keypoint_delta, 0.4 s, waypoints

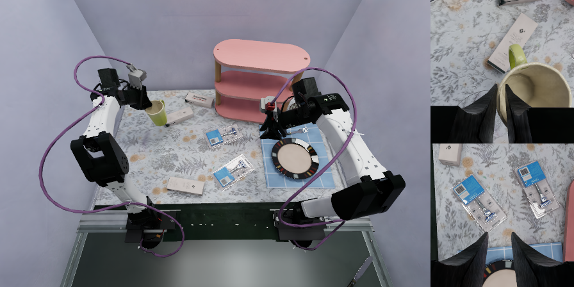R 162 586 392, -80 59 10, 8 -6 99, 28. L -312 641 596, 43 60 68, 87 -8 -48, 9. Camera 852, -2 86 51, 100 2 0

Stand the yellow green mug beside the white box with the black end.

R500500500499500496500499504 L435526524465507515478506501
